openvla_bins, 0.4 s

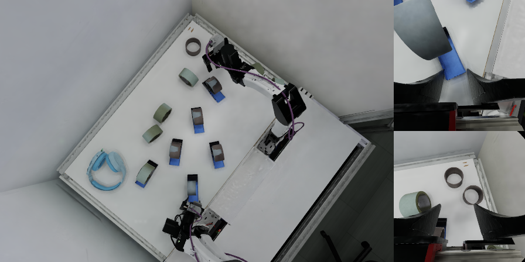R 75 -376 1086, -54 -62 56, 77 -64 4, 91. L -17 360 1139, 28 -73 62, 94 35 -1, 59. Camera 1184, 1 -7 -100

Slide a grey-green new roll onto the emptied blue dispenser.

109 159 118 111 141 115 255 128 128 128 128 128 128 82
